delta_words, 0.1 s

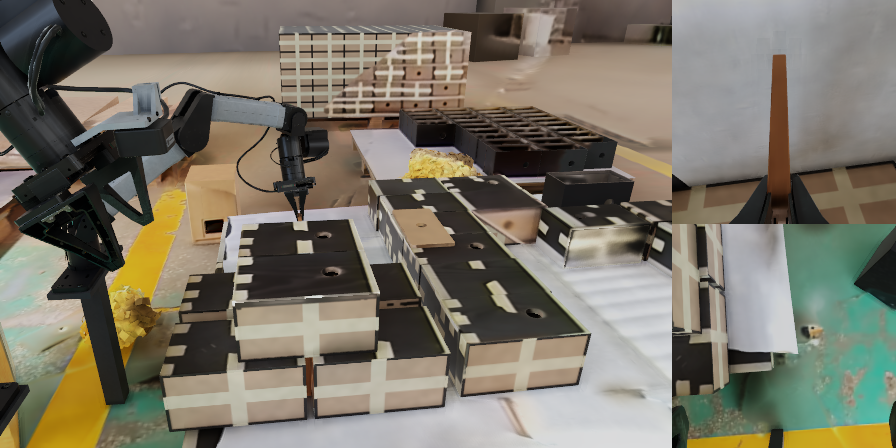R -204 206 444, 48 88 3, 7 0 -100, 98. L -90 483 1135, 14 92 -36, 99 -11 10, 9. Camera 613, 0 41 91, 100 0 0

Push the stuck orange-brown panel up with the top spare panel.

R right 0 L left 9 down 4 near 8 ccw 1 tipleft 4 close 9
